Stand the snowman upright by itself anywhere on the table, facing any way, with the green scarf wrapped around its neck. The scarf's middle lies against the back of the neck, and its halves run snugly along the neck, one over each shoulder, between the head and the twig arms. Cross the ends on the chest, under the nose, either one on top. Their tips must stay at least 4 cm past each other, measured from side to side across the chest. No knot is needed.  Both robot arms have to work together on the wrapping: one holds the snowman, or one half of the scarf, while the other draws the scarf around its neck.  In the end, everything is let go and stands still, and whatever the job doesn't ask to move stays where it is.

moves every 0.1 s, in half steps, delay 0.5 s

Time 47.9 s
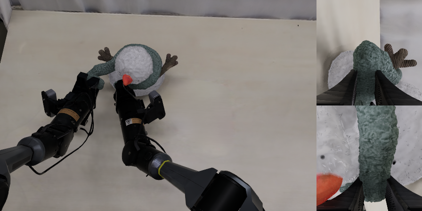C570 R475705340477536590518593468034 L457704340526548584517413545019

R484500497498492502500
R466500497498482502500
R464492473496476504500
R466486448496472506500
R495476434496470504500
R517470429496468504500
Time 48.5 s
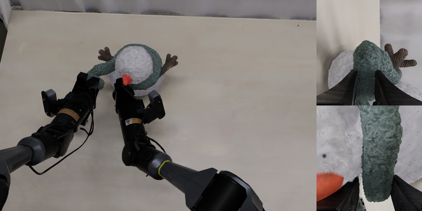C570 R475705340477536590518593468035 L457704340526548584517413545019

R522474442496474502500
R536480449496474498500
R555484454496474494500
R561488455495476492500
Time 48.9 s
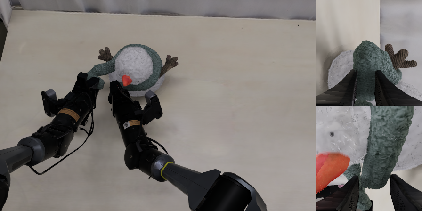C570 R471703335464536586521593470035 L457704340526548584517413545019

R569490465495482490507
R576490472495488488507
R579492478495492488500
R583494484497498490510
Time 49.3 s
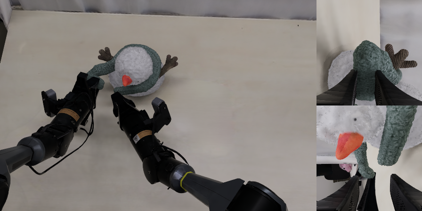C570 R476697325451537579525593473035 L457704340526548584517413545019

R587494489499502490509
R586494491499504490505
R588494491499506490510
R587494487499508488510
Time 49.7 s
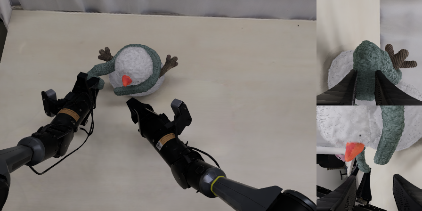C570 R487693320446540574532591475041 L457704340526548584517413545019

R583498486497508488505
R559502489497504490500
R549506488497502492510
R543508487497502492510
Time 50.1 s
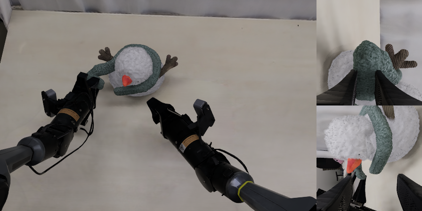C570 R501690319449541575536590476055 L457704340526548584517413545019

R543508485497504492505
R539508487498504494500
R533510489498502494500
R529510492498502494500
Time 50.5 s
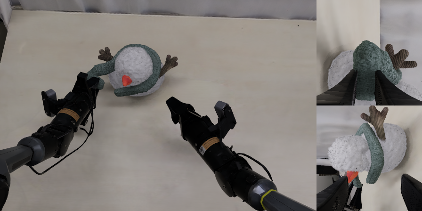C570 R511688317453542577539589475064 L457704340526548584517413545019

R525508492498502494500
R525508492496504496500
R525510490496502494500
R523510490496502494500
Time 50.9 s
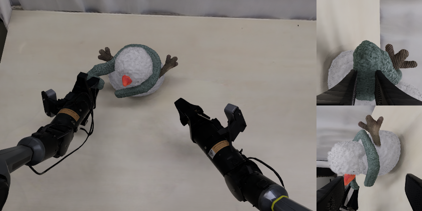C570 R517688316455543578541588475069 L457704340526548584517413545019

R517512493
R512512495
R510512495
R508512495
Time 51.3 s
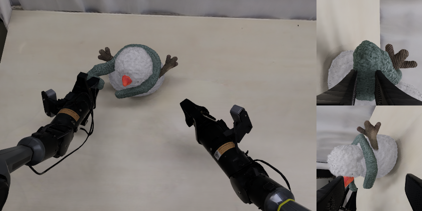C570 R520687315456543579542587475069 L457704340526548584517413545019

R508510495
R506508498
R504506498
hold
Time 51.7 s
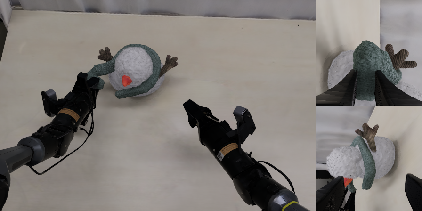C570 R521687314457544579542587475069 L457704340526548584517413545019

hold
hold
hold
L527492486504506500490
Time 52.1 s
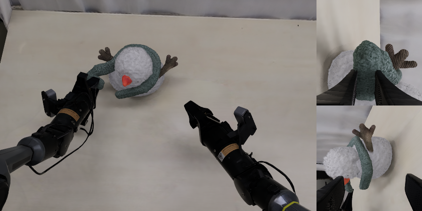C570 R522688314458546578543586473069 L457704340526548584517413545019

L552484474508510497490
L558482469510512497490
L568480475514504499490
L577480480516496503490
L573486486517486507490
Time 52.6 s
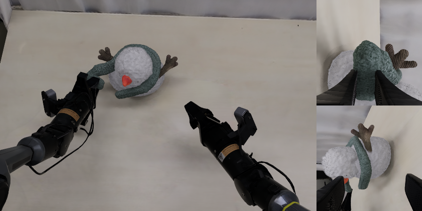C570 R522689314458546578543586473069 L457704339526548584517412545019

L563498491513478511490
L556504500513474517490
L550508502512472521490
L534506503509478517490
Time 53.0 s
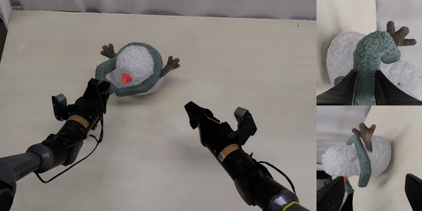C570 R522689314458546578543586473069 L469701335530543585517410539019

L528508504505480518490
L527508506505482516490
L529510506503482516490
L522508504503488514490
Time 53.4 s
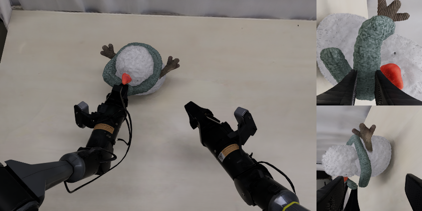C570 R522689314458546578543586473069 L479701334516538591520408534019

L518510503501490512490
L518510505499490512490
L520510504499490512490
L520512504499490512490
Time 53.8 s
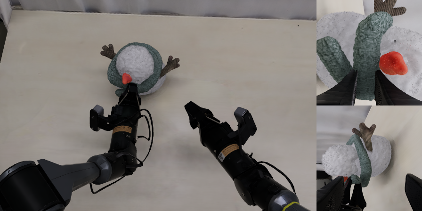C570 R522689314458546578543586473069 L483702335502535593523409534019

L520512504499490512490
L516510503499494508490
L510508499498498506490
L508506499
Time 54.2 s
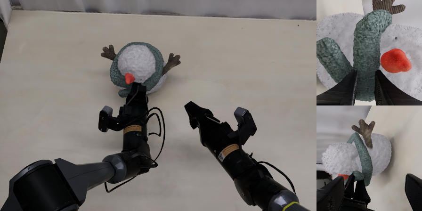C570 R522689314458546578543586473069 L485703336494535593526410536019

L508504499
L508504499
L508504499
L508502499
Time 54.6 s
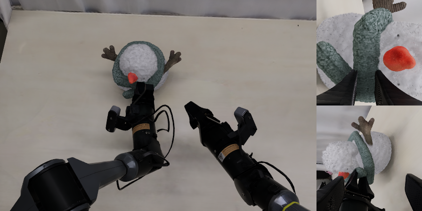C570 R522689314458546578543586473069 L487704337488536593528412538019

L506502500
hold
hold
hold
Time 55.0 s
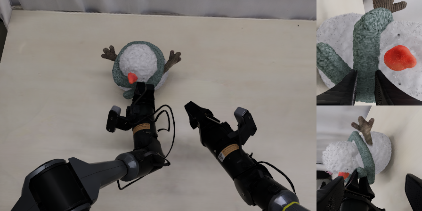C570 R522689314458546578543586473069 L487704337487536593529412538019

hold
L505494508502492500490
L511490513502484500490
L507492511502486500518
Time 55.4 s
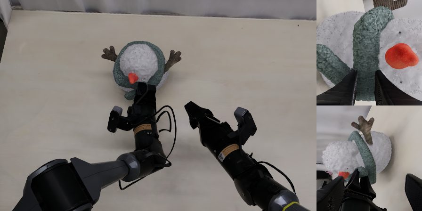C570 R522689314458546578543586473069 L488704336488536593530412538019

L500496504500492500518
L494498500500496500514
L496500500
hold
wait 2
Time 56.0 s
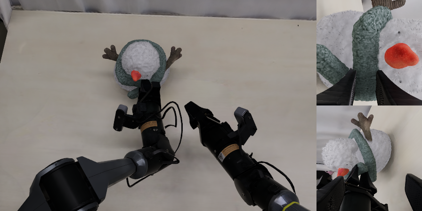C570 R522689314458546578543586473069 L489703338482535592527412538035

L511498493502504500500
L525500484502508498500
L527492466502516496500
L525486454501522492500
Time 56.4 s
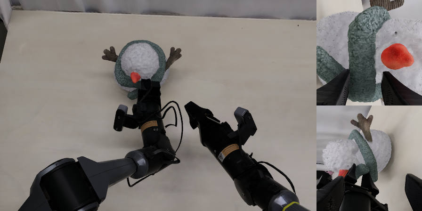C570 R522689314458546578543586473069 L489703338482535592527412539036

L498468448501530490506
L476454450499536486506
L453454462497536486518
L444460474497534488515
L442470482495528492508
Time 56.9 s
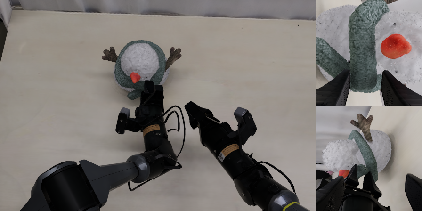C570 R522689314458546578543586473069 L492703334487534593529411536036

L465484487496520494500
L473494484494516496515
L472500480494514498514
L470504478494512498507
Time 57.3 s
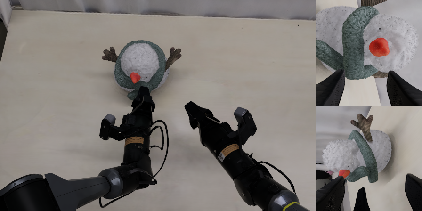C570 R522689314458546578543586473069 L486695327507534594529410531055

L472504480494510498500
L479504482494508498500
L483504483494508500500
L483504485494508500500
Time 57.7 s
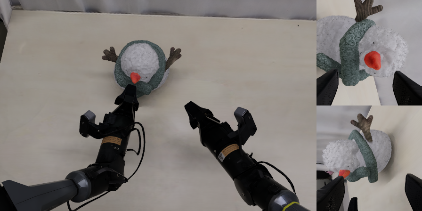C570 R522689314458546578543586473069 L480692325516535592530409529069

L483504485494506500500
L483504485494506498500
L487504487496506498500
L491506491
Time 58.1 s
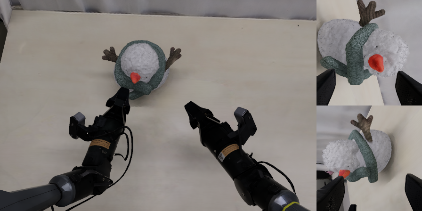C570 R522689314458546578543586473069 L476692323520537591532410530069

L495506492
L496506494
L496506494
L496504494
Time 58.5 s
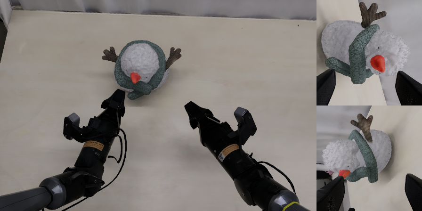C570 R522689314458546578543586473069 L474691321522538590533410530069

L498504496
L498502498
hold
hold
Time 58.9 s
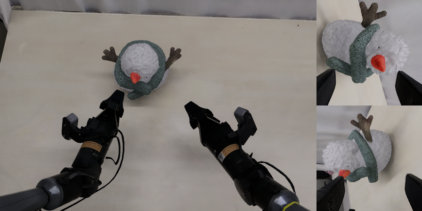C570 R522689314458546578543586473069 L473692321524538589533410529069

hold
hold
hold
hold
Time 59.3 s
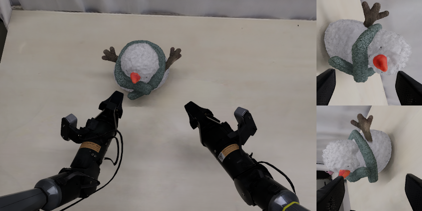C570 R522689314458546578543586473069 L473692320524539589533411530069

hold
hold
hold
hold
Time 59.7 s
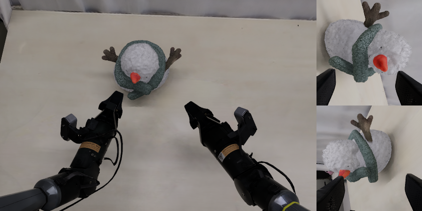C570 R522689314458546578543586473069 L473692320524539589533411531069

hold
hold
hold
hold
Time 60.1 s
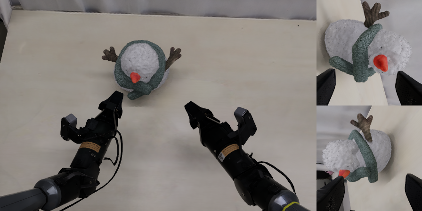C570 R522689314458546578543586473069 L473692320524539589533411531069

done
